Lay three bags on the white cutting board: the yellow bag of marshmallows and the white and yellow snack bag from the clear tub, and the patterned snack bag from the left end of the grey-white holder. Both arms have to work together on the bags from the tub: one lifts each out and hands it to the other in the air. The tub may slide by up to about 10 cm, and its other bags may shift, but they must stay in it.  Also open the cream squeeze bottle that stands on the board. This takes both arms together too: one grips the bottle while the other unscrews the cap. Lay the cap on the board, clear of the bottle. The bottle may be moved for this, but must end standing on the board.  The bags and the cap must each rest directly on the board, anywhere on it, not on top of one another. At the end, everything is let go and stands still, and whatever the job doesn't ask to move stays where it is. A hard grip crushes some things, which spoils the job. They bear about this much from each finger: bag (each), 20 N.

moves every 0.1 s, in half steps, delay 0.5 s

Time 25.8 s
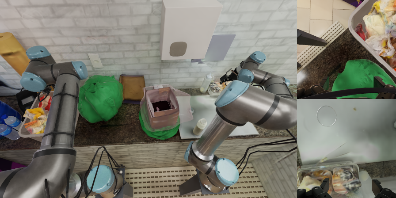C552 R648691439495596529400494500087 L378657373500600500428500569088

R502516514 L270548490500530500500
R502510506 L298548491500518500500
R502506502 L324546492500510500500
L376534494
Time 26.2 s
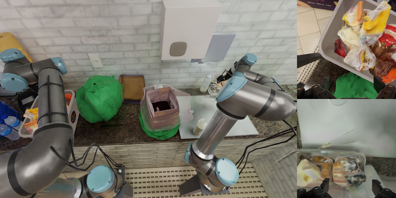C552 R649699451497595532400500492087 L349660372500600500451500587088

L420522495
L454512498
L476506499
L490502500
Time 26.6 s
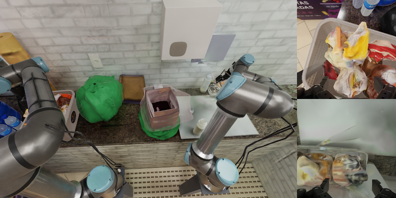C552 R649701452497595533400500491087 L323665371500600500462500593088

hold
L506498500
L508498500
L508498500
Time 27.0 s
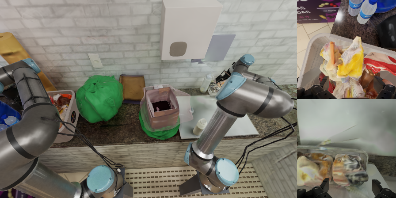C552 R649701452498595532400501491087 L313668371500600500464500593088

L508498500
L508498502
L504498502
hold
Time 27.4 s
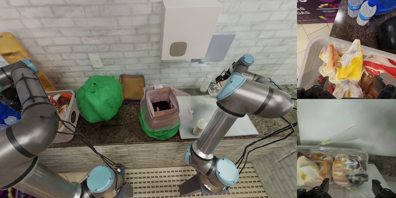C552 R649701452498595532400501491087 L312668371500600500463500593088

hold
hold
hold
R500526508498502500495 L496528496500500500493
R501550516496504500495 L492554492498498500493
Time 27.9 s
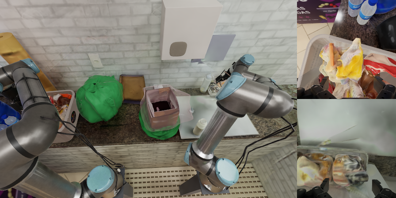C552 R649701452498595532400500491087 L313668371500600500463500593088

R503580526496504498500 L490590488498498498493
R503604532494504498490 L487616484496496498490
R503606534 L489620484
R503602534 L492616486
R501590530 L494604490
R501580526498502500504 L496594492
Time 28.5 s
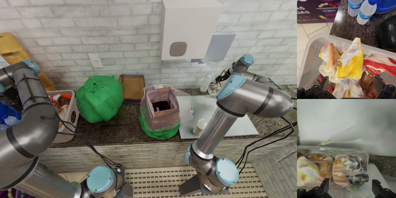C552 R649704453498595532400500492084 L313671371500600500463500593081

R499558520500500500506 L498568494
R500538514500500500506 L498548496
R500524508500500500505 L500528496
R500514504 L500518498
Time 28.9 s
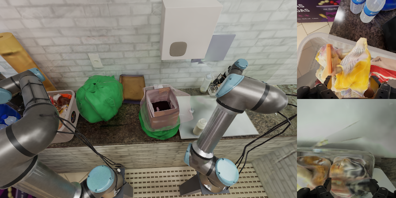C552 R650716457499595530400501493076 L312684369501600498462502593077

R500508502500500500487 L500510498500500500488
R500506502500500500487 L498508498500500500488
R498504502500500500488 L498506498500500500488
R498504500 L498504498
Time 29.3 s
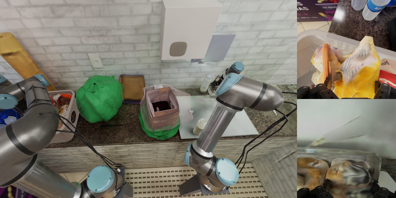C552 R650723459499595530400501493083 L312692369501600498462502592077

R498502500500500500495
hold
hold
hold
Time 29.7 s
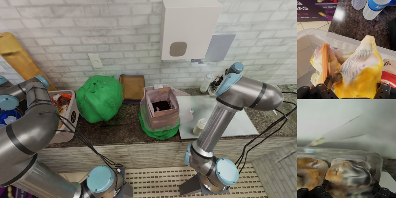C552 R650723459499595530400501493075 L312693369500600498462502592067

hold
hold
R500472498 L500476500
R500440498 L500452500
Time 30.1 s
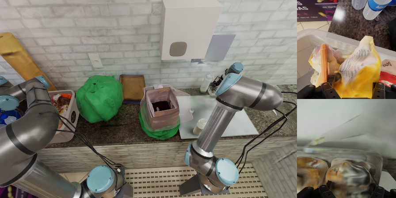C552 R650723460499595530400501493071 L312693368501600498462502592066

R500396498 L500428500
R502356500 L500406502
R489350462 L500392502
R477358423 L502388500
R460396373500502500500 L504386500
R448434332 L506384500
R439466304500504502500 L518388503
R433484290 L528390505
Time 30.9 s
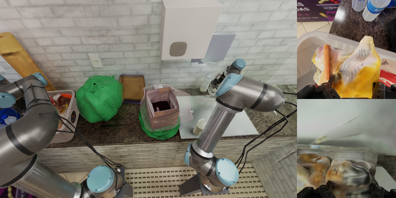C552 R649712459499596530400501493071 L312686368501600498462502592066

R435518292 L552408508
R437546298502502502500 L570422510
R451600346 L582442511
R466644393 L590456513
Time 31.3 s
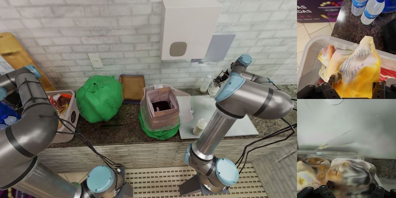C552 R645701444499596529400501494071 L312673368501600498462502592066

R478646437 L572472508
R489634468 L552480506
R495596484 L530486503
R496558492 L518490503
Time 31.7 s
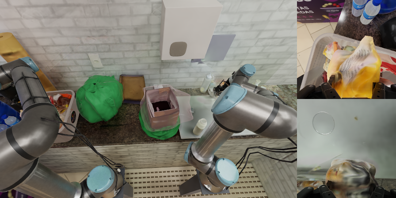C552 R637704419499595530400500495071 L318663369501600498462502592066

R498530496 L510492502
R500514498 L506494502
R500506498 L504494500
L502496500
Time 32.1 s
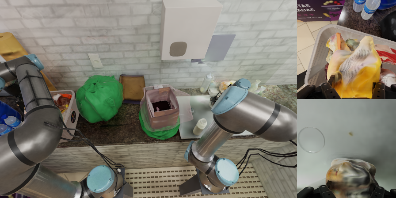C552 R635721412498595530400500495071 L325661370501600498462502592066

hold
hold
hold
hold
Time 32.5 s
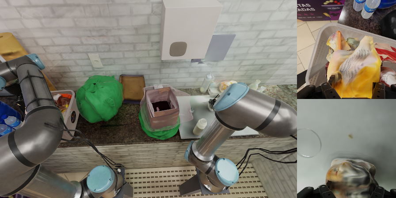C552 R635724412499595530400500495071 L326660370501600498462502592066

R500500498500502500516 L528496501500502498500
R500500498500502500516 L556494502500504496500
R500472490500502500516 L592492503502506494500
R501444484500500500516 L616492502502508492500
R497392472496508504507 L632490503502508490500
